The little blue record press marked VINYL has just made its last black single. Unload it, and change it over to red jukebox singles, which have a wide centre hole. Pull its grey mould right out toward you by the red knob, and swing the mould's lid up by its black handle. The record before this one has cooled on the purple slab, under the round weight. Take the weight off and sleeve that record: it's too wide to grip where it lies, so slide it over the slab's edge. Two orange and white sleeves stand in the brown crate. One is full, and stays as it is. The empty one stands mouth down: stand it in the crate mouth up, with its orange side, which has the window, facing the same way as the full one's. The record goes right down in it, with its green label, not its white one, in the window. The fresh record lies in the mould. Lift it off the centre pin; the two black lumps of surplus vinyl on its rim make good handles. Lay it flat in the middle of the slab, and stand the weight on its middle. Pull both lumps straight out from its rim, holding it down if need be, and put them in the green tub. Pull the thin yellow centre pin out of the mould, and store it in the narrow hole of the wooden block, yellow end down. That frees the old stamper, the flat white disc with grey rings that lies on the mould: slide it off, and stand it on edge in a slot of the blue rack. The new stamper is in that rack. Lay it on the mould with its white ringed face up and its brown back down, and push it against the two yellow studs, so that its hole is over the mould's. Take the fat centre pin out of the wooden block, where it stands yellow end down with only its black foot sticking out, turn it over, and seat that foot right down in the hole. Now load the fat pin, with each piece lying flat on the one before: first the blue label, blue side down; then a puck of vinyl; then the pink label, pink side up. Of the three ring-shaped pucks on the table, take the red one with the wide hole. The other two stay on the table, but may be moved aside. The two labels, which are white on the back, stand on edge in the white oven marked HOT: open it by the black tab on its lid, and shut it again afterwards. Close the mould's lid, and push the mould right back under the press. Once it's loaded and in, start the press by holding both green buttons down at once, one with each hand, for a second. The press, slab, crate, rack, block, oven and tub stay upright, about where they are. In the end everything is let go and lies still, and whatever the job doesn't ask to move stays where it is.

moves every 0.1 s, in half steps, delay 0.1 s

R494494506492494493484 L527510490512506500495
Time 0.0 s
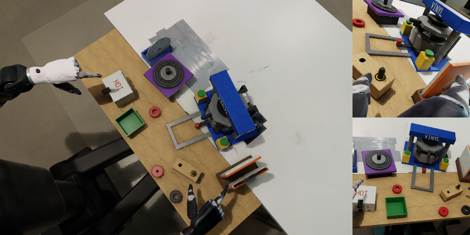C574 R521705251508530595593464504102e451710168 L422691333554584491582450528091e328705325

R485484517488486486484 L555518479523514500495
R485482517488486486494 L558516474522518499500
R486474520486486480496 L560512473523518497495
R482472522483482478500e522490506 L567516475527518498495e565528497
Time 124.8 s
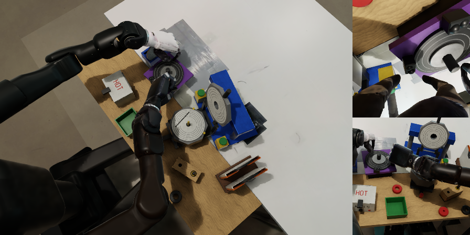C574 R491708337541583537471473592029e480664239 L493712367510597476593500536000e406676345

R497506498
R498504499
R499506497
R498504499
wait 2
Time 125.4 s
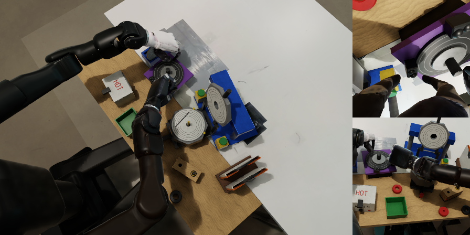C574 R491709337541583537471473592029e480665239 L493712367510597476593500536000e406676345

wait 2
R507510504 L501508498
R511520509 L499514497
R514526511 L499520497
R512528512 L499524497499502502500
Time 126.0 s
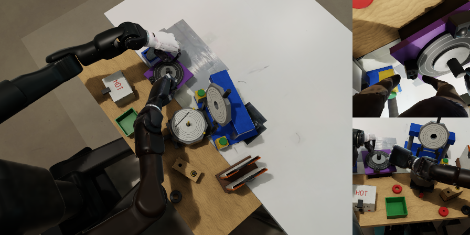C574 R493711338541583537472473592029e479666240 L494713367510597476593499536000e406677345

R507524509 L495524497
R501516505e488520504 L490522497
R498508503e492518502 L489520498
R497506501 L487526499
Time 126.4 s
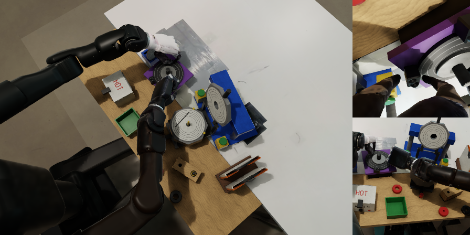C574 R494714339541583537471474592029e477669242 L494715366511597476594498535000e406678344

R500504500 L484528500
L482532499
L482534499499498506500
L479538499498498508500
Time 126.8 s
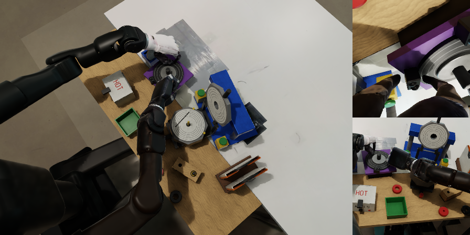C574 R494715339541583537471474592029e476670242 L494715366513596477594496535000e405679344

L478542498498498508500
L476544497499498509500
R500500500500500500467 L476544497499498509500
R500500500500500500467 L476544497498498511500
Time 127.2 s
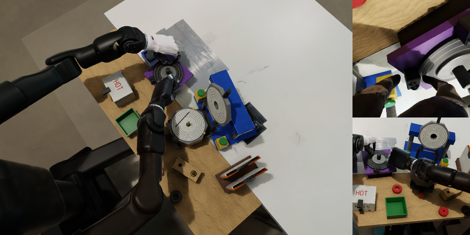C574 R494715339541583537471474592018e476670242 L494715366515596478594494534000e404680344

R500500500500500500487 L476542497497498512500
R500500500500500500487 L476542497497498512500
R500500500500500500487 L476542497497498512500
L476542497497498512500
L476544497497498512500
L476544497497498512500
L476542497497498512500
L478542498497498512500
L476542497497498512500
L476542497497498512500
L476544497497498512500
R502500492 L476544497497498512500
R504500486 L478542498497498512500
R507500481 L478542498497498512500
R516504477500504500490 L477544500497498512500
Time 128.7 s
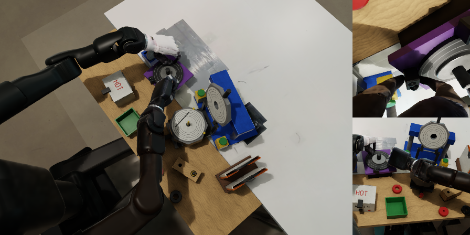C574 R493715339541583537471473592018e477670241 L494715366515596477594494534000e404680344

R522506476498506499490 L475544503497498512500
R524508475496506500490 L474544505497496512500
R528510477496506500490 L473544507497494512500
R529510478 L473542510497494512500
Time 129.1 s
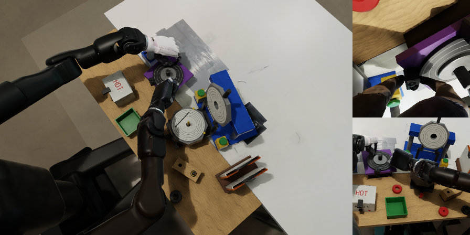C574 R494715336540584537472473592018e478670238 L494715365515596476594494533000e404680344

R527512479 L472544509499496513500
R526510476e508514479 L472542509500496512500
R522510478e504514481 L472542509499496513500
R518512481 L473544507497496512500
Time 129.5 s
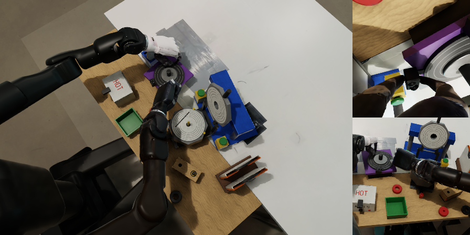C574 R496715335540584537472472592018e479671237 L495715365515596477594493533000e404680344

R516510484 L473544507497496512500
R517510487 L472544509499496513500
R512508491 L472542509499496513500
R506504494 L472542509497496512500
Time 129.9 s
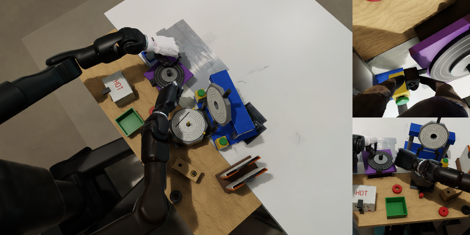C574 R498716333541584536473473592018e480672236 L495715365515596477594493533000e404680344

R506504494 L472542509497496512500
R505504496 L473544507497496512500
R502504497 L472544509499494513500
R501504498 L472542509499494513500
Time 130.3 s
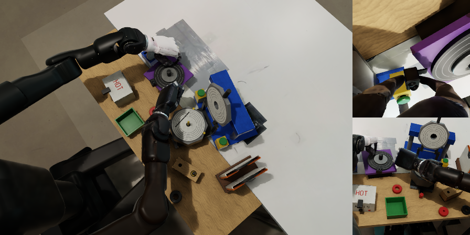C574 R498716333541584536474473593018e480672235 L495715365515596477594493533000e404680344

R501504498 L472542509499496513500
L472544509499496513500
L473542507497496512500
L472542509499496513500
L472542509499496513500
R480474490497502510490 L473544507499496513500
R461448484496502519490 L472544509499496513500
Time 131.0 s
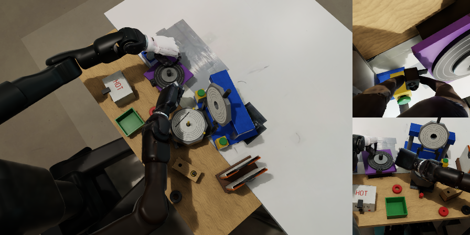C574 R498717331540586532476476594017e481671235 L495715365515596477594493533000e404680344

R440414483500502528490 L472542509499496513500
R432390485501504533490 L472542509499496513500
R430414484499502532490 L472542509499496513500
R434440486500502531490 L472542509497496512500
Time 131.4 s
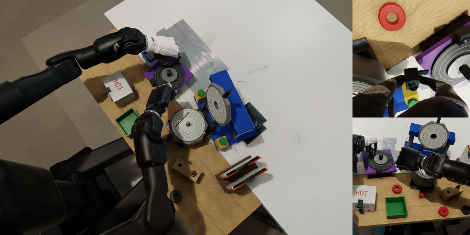C574 R485704326520594526485477596017e484667232 L495715365515596477594493533000e404680344

R452466490501502522490 L473544507497496512500
R448480490500504523490e492522498 L473542507499496513500
R436488483499506532490e488536497 L472542509499496513500
R442494488502502527490 L472542509499496513500
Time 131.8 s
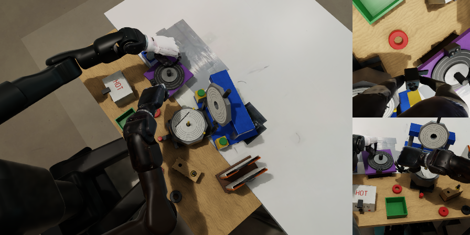C574 R476701321504597523494478597017e484668231 L495715365515596477594493533000e404680344

R439504489501500526490 L472544509499496513500
R433508483498504531490 L473542507499496513500
R442504488499504525490e478542501 L473542507499496513500
R447520491500502523490e471556499 L472544509499496513500
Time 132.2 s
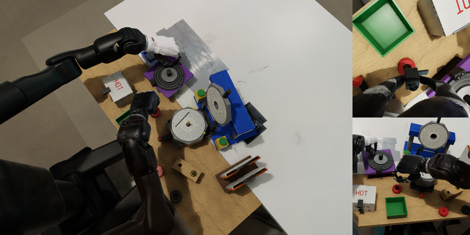C574 R466704317489598519500481598017e481675229 L495715365515596477594493533000e404680344

R447540491501502526490 L472544509499496513500
R443554487498502527490 L472542509499496513500
R458536491500502519490 L472542509499496513500
R461534495501502517490e466550491 L473544507499496513500
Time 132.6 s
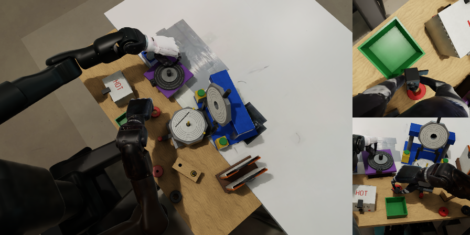C574 R458713314476595517504483599017e476685228 L495715365515596477594493533000e404680344

R461544495500502519490e458558489 L473544507499496513500
R456550492499502521490 L472542509499496513500
R472550497502502513490 L472542509499496513500
R486546503504502505490 L473542507499496513500
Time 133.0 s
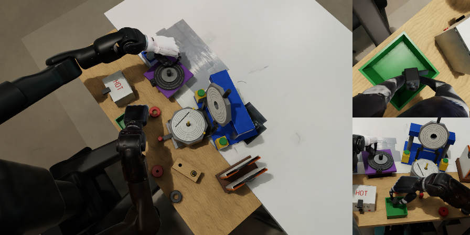C574 R453722312467593517507485599017e471693225 L495715365515596477594493533000e404680344

R494530506 L472542509499496513500
R494514506e479520499 L472542509499496513500
R495496509e484514504 L472544509499496513500
R492492509 L472544509499496513500
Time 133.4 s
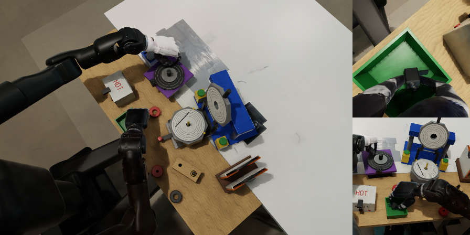C574 R452728312467593516507485599017e468697224 L495715365515596477594493533000e404680344

R495490509503500502516 L472542509499496513500
R499488509504500500516 L473542507499496513500
R499488509504500500512 L473542507497496512500
R499488509 L472542509499496513500
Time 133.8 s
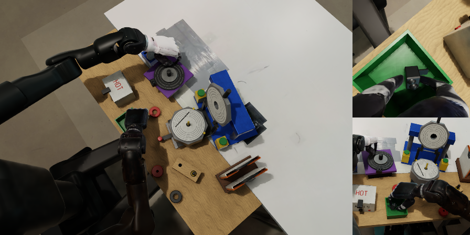C574 R452728312466593516507485599021e467697224 L495715365515596477594493533000e404680344

R499490506 L472544509499496513500
R500492504 L472544509499496513500
R507468500 L472542509499496513500
R515442495 L472542509499496513500
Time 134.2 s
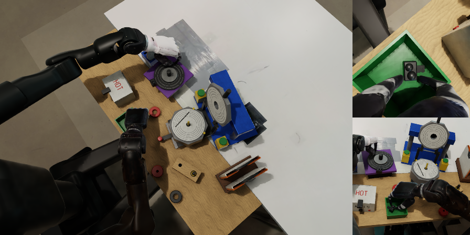C574 R452726312466592517507484599021e468696225 L495715365515596477594493533000e404680344

R522442506503496488506 L472542509499496513500
R527458516503494476506 L473542507497496512500
R526474527503490467507 L473544507499496513500
R520482533502486462506 L472544509499496513500
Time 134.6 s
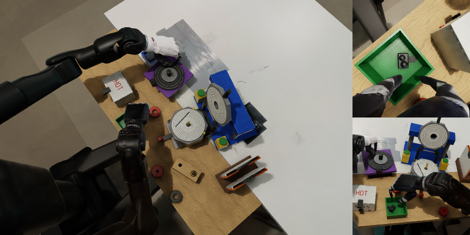C574 R456718315477596518502482598025e471691228 L495715365515596477594493533000e404680344

R517486538503484460507 L472542509499496513500
R515484541505484461506 L472542509499496513500
R515486541504486463507 L473544507499496513500
R516486540502486462506 L472544509499496513500
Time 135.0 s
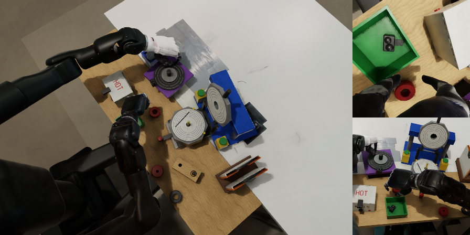C574 R460716322501598519488481597030e472685234 L495715365515596477594493533000e404680344

R514486539503486460508 L473542507499496513500
R513486540505486461506 L473542507499496513500
R513488540504486463507 L472542509499496513500
R514490539502486462506 L472544509499496513500
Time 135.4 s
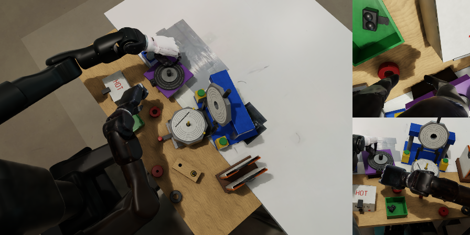C574 R464714329525594523474484595035e471680239 L495715365515596477594493533000e404680344

R514488539502486462507 L472542509499496513500
R513488540502484462506 L472542509499496513500
R511488537503486464505 L472542509499496513500
R509490531502488469500 L473544507499496513500
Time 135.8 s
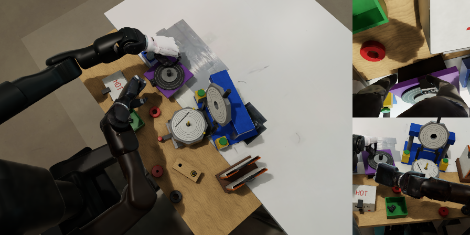C574 R467713336546584528462491592039e470676244 L495715365515596477594493533000e404680344

R506492525501490475500 L473542507497496512500
R505494515501496487500 L472542509499496513500
R504496512500496488500 L472542509499496513500
R506496513501494487500 L472544509499496513500
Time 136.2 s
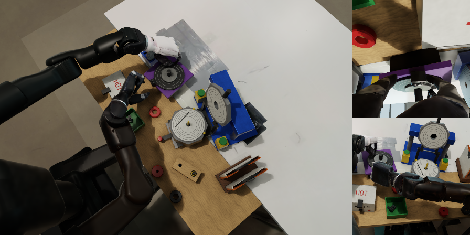C574 R468712340555578530458494590039e469674247 L495715365515596477594493533000e404680344

R505496515502494485500 L472544509499496513500
R505496515502496485500 L473542507497496512500
R505498515500496484500 L472542509499496513500
R503498511500496488500 L473542507499496513500
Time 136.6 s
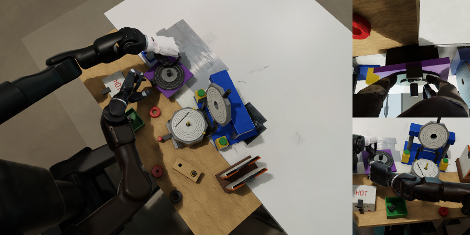C574 R469711342561572533454499589039e468673249 L495715365515596477594493533000e404680344

R501496505500498496500 L472544509499496513500
L472544509499496513500
L473542507499496513500
L472542509499496513500
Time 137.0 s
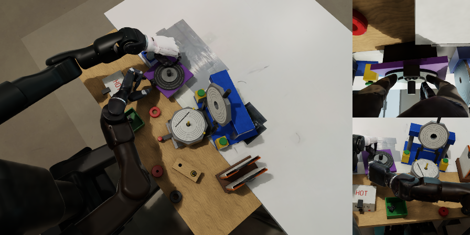C574 R469711343562571534453499588039e467673250 L495715365515596477594493533000e404680344

L472544509499496513500
L473544507499496513500
L472542509499496513500
L472542509499496513500
R510508503 L473544507499496513500
R516518508 L473542507499496513500
R523522509 L472542509497496512500
R518524509 L472542509497496512500
R513520505 L473544507499496513500
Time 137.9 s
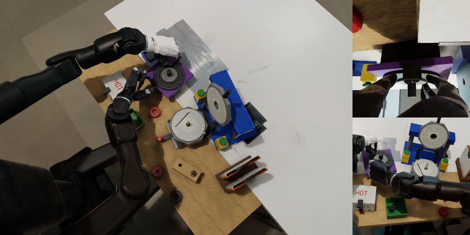C574 R473714345563570534453499588039e467673250 L495715365515596477594493533000e404680344

R507514504 L473542507499496513500
R501508503 L473542507499496513500
R497504501 L472544509499496513500
R496502500500500500460 L472544509499496513500
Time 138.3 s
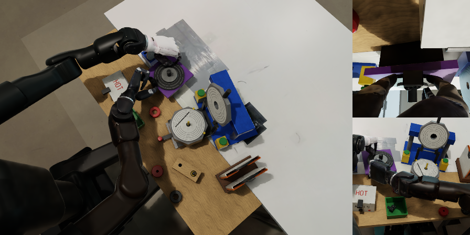C574 R475715345563570533453499588039e466674250 L495715365515596477594493533000e404680344

R498502499500500500460 L472542509499496513500
R498502499500500500481 L472542509499496513500
R497502501500500500481 L473544507497496512500
R497502501500500500481 L473544507497496512500
